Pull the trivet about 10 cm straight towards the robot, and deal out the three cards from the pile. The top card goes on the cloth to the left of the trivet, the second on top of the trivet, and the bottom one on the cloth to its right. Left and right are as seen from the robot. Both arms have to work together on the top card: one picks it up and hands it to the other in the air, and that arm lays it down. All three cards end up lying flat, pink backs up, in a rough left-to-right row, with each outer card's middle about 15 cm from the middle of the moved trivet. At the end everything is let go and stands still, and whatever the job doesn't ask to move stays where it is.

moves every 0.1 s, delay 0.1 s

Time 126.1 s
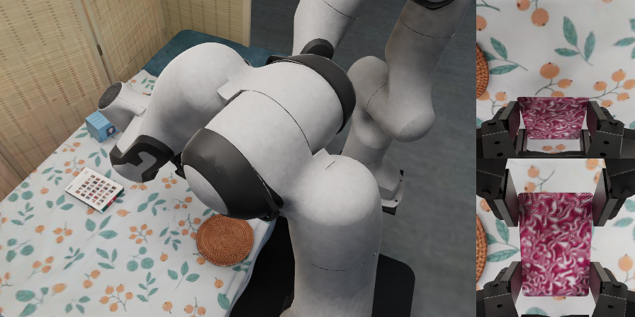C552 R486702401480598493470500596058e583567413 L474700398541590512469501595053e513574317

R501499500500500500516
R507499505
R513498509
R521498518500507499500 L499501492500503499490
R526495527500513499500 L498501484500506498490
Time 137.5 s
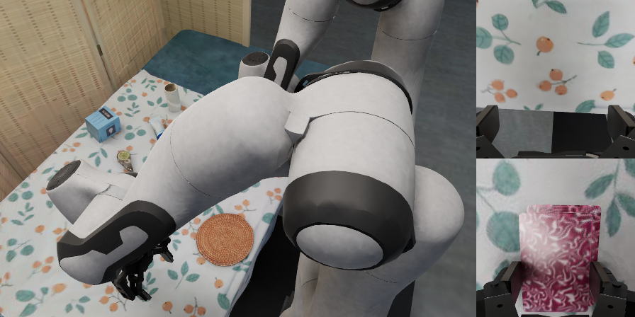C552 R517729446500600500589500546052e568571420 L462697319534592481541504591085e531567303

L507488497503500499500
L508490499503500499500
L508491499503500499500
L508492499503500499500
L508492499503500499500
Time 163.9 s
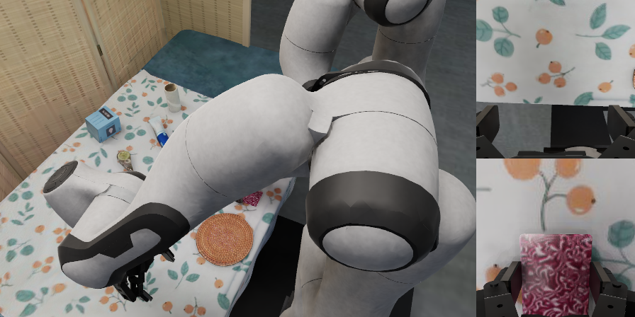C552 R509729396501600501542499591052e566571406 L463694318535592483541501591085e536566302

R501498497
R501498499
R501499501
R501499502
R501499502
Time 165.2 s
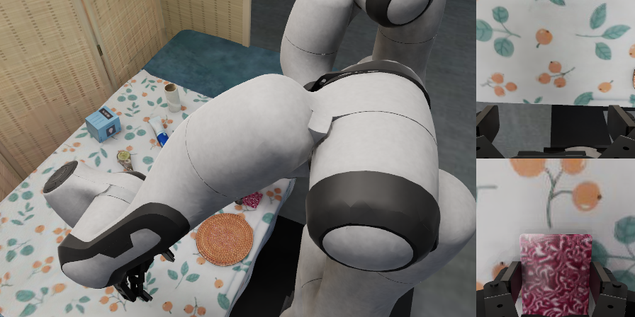C552 R509729395500600500543500590052e566571406 L463694318535592483541501591085e536566302

hold
hold
hold
hold
hold
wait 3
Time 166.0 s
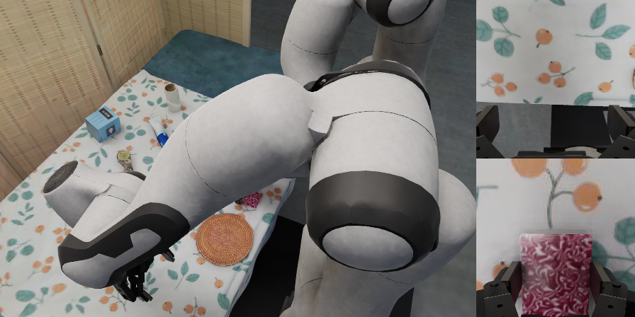C552 R509729395500600500542500591052e566571406 L463694318535592483541501591085e536566302

hold
hold
hold
R500500500500500500533
R500499500500500500533
R500499500500500500533
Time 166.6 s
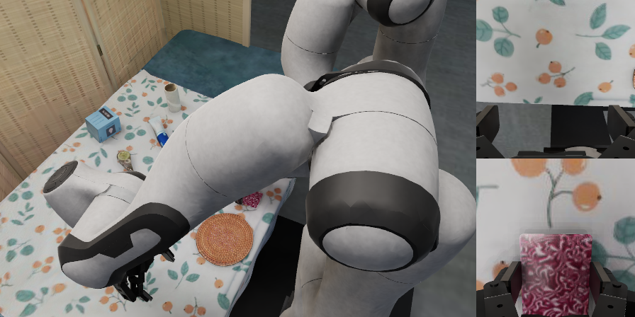C552 R509729395500600500542500591058e567571406 L463694318535592483541501591085e536566302

R500499500500500500521
R501493500500500500510
R501487500
R499469501
R498453502
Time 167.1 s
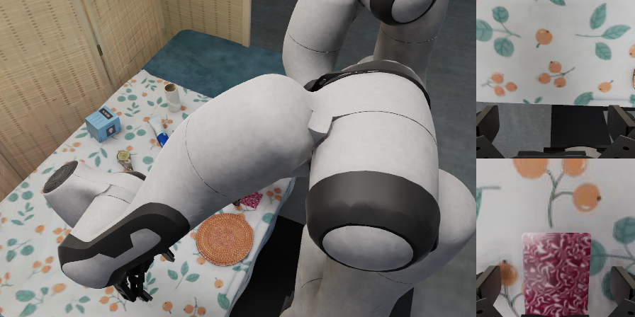C552 R509727395499600500542500591085e570570406 L463694318535592483541501591085e536566302

R493437504
R489427506
R487433507
R486443507
R488460507
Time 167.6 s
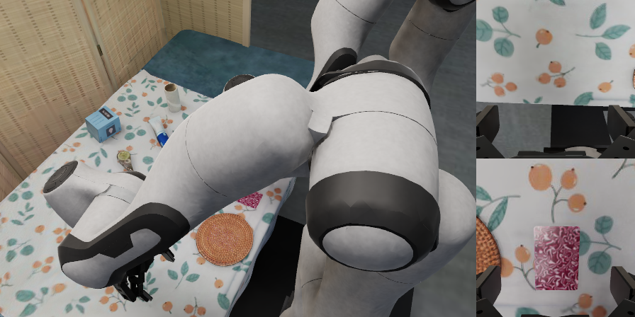C552 R506706396499600500542500591085e591566411 L463694318535592483541501591085e536566302

R490475507
R492488506
R494496506
R495499505
R495500505
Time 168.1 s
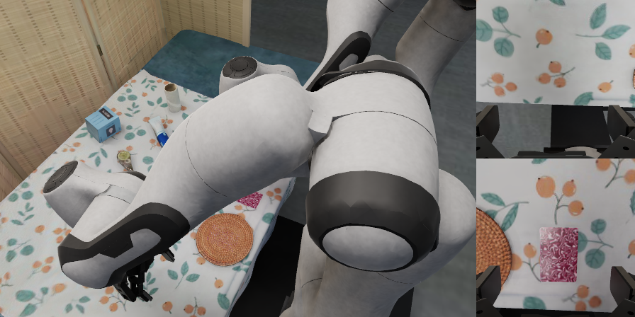C552 R505697396498600499542501591085e600566413 L463694318535592483541501591085e536566302

R494500505
R494500505
R494500505
R495501504
R496502502
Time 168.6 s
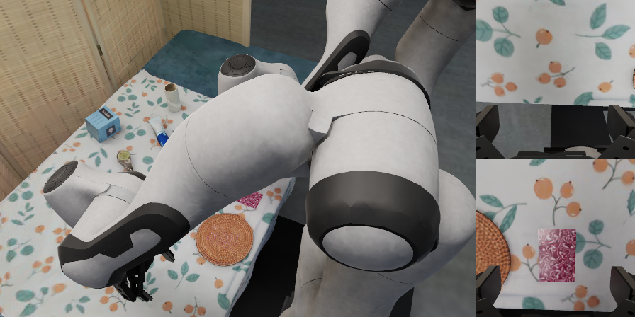C552 R504697397499600499542501591085e600566413 L463694318535592483541501591085e536566302

R498503500
R499504499
R499503499
hold
hold
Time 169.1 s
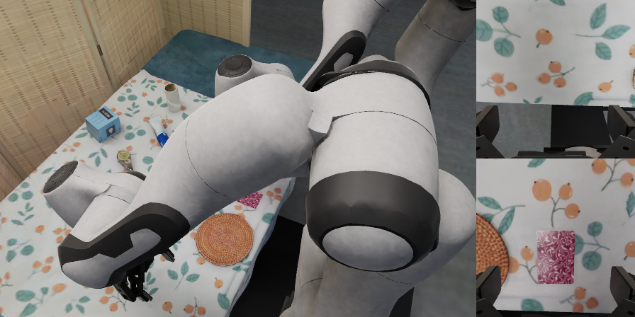C552 R504697397500600500542500591085e598566412 L463694318535592483541501591085e536566302

hold
hold
hold
hold
hold
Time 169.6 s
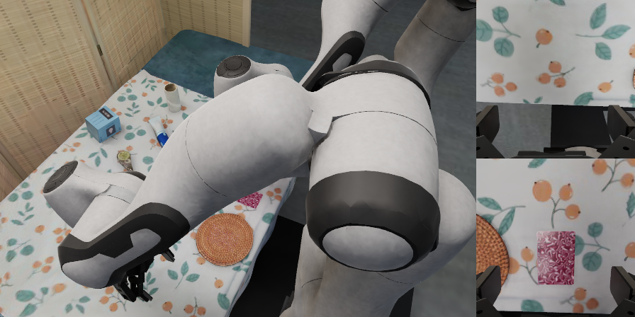C552 R503697397500600500542500591085e598566412 L463694318535592483541501591085e536566302

hold
hold
hold
hold
hold
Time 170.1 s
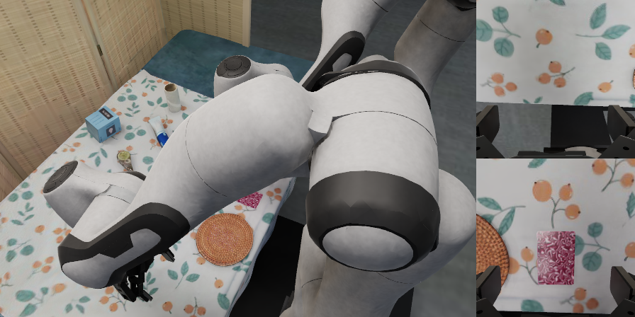C552 R503697397500600500542500591085e598566412 L463694318535592483541501591085e536566302

hold
hold
hold
hold
hold
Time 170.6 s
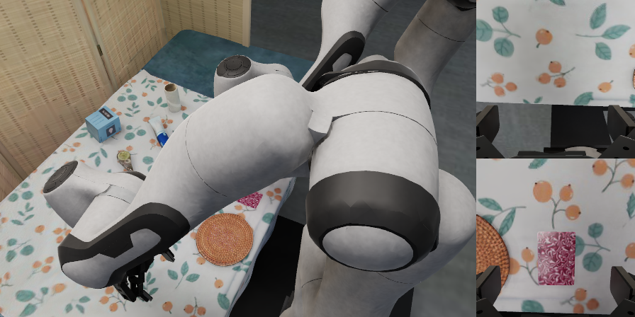C552 R503697397500600500542500591085e598566412 L463694318535592483541501591085e536566302

done
